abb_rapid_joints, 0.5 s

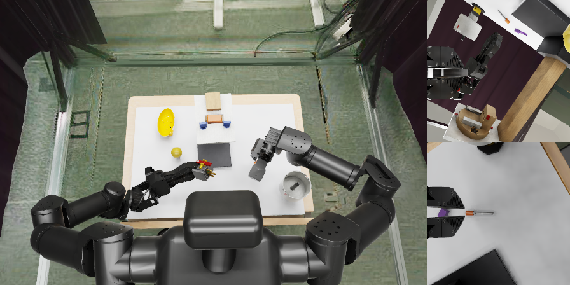R joints -45 -54 72 -108 37 -6 78, 377 -184 76, 8 -2 -100, 47 88 2, 13. L joints -30 61 -83 -93 147 37 -44, 314 63 187, 34 -93 15, 46 30 84, 12. Camera 3 16 1334, 34 -1 -94, -2 -100 1
T_ROB_R: MoveAbsJ [-44.5,-54.2,71.8,-108.0,36.6,-6.1,78.0], vmax, fine, tool0;
T_ROB_R: g_MoveTo 12.8;
T_ROB_L: MoveAbsJ [-29.7,60.8,-83.4,-93.2,147.4,36.9,-43.7], vmax, fine, tool0;
T_ROB_L: g_MoveTo 12.2;

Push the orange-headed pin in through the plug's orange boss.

T_ROB_R: MoveAbsJ [-44.5,-51.9,72.6,-103.7,36.8,-6.4,77.1], vmax, fine, tool0;
T_ROB_R: g_MoveTo 13.2;
T_ROB_L: g_MoveTo 0.0;
